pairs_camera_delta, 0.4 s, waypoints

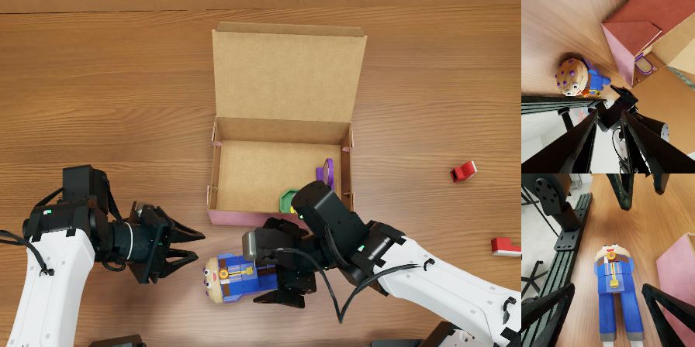R -3 162 795, -75 37 55, -8 -87 48, 88. L -106 115 759, 78 13 61, 33 -92 -22, 29. Camera 902, 0 -35 -94

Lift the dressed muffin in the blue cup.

R: position x=+13 y=-6 z=+3 rotation rx=+7.1 ry=+10.7 rz=-5.1 | L: position x=-8 y=-29 z=-16 rotation rx=+23.1 ry=+5.1 rz=+8.7 grip=+1
